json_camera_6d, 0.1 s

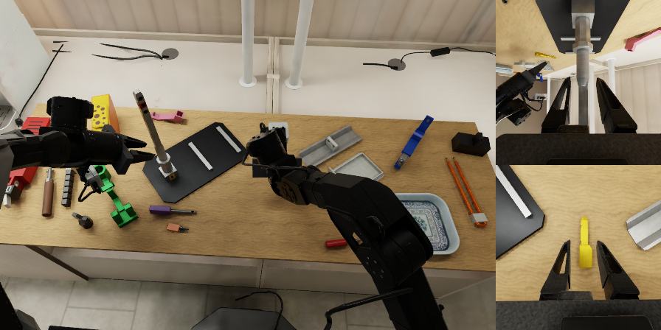R 64 -10 821, -2 -22 98, 100 -2 2, 30. L -223 -32 721, 56 2 83, -60 -68 42, 31. Camera 774, 0 -53 -85
{"right": {"position": [0.064, -0.010, 0.821], "rotation": [-0.017, -0.976, -0.219, 1.000, -0.021, 0.016], "gripper": 0.030}, "left": {"position": [-0.223, -0.032, 0.721], "rotation": [-0.571, 0.732, 0.371, -0.601, -0.681, 0.419], "gripper": 0.031}}

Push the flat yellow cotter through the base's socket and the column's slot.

{"right": {"position": [0.066, -0.009, 0.824], "rotation": [-0.020, -0.976, -0.216, 1.000, -0.022, 0.007], "gripper": 0.030}, "left": {"position": [-0.223, -0.032, 0.721], "rotation": [-0.571, 0.732, 0.371, -0.601, -0.681, 0.419], "gripper": 0.031}}
